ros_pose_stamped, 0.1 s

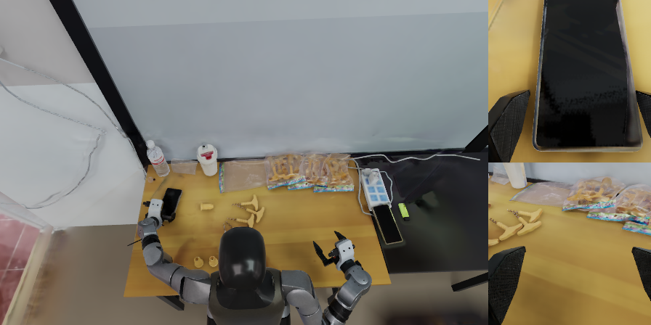R 170 -277 181, 89 38 -26, 39 -92 -2, 82. L 366 345 22, 69 -15 -70, -21 -98 1, 81. Camera -163 -10 1152, 57 1 -82, -2 -100 -2
right_pose: {position: {x: 0.1704, y: -0.2769, z: 0.1812}, orientation: {x: -0.780, y: -0.152, z: -0.594, w: 0.128}}
right_gripper: {position: 0.0822}
left_pose: {position: {x: 0.3665, y: 0.3455, z: 0.0222}, orientation: {x: 0.918, y: -0.094, z: 0.382, w: 0.044}}
left_gripper: {position: 0.0814}

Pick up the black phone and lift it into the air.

right_pose: {position: {x: 0.1704, y: -0.2769, z: 0.1813}, orientation: {x: -0.780, y: -0.153, z: -0.594, w: 0.128}}
left_pose: {position: {x: 0.3675, y: 0.3469, z: 0.0167}, orientation: {x: 0.918, y: -0.096, z: 0.383, w: 0.044}}
left_gripper: {position: 0.0822}
